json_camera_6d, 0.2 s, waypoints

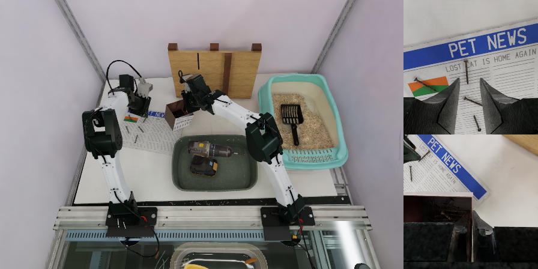R -76 -122 1038, -54 -11 84, 81 -35 47, 3. L -286 -102 1119, 22 6 97, 92 32 -23, 29. Camera 949, -3 -51 -86
{"right": {"position": [-0.076, -0.122, 1.038], "rotation": [-0.241, -0.929, -0.279, 0.809, -0.352, 0.472], "gripper": 0.003}, "left": {"position": [-0.286, -0.102, 1.119], "rotation": [0.326, -0.945, -0.013, 0.919, 0.320, -0.232], "gripper": 0.029}}

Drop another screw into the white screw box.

{"right": {"position": [-0.076, -0.122, 1.038], "rotation": [-0.242, -0.931, -0.274, 0.806, -0.350, 0.478], "gripper": 0.000}, "left": {"position": [-0.291, -0.088, 1.135], "rotation": [0.295, -0.955, 0.031, 0.937, 0.283, -0.206], "gripper": 0.028}}
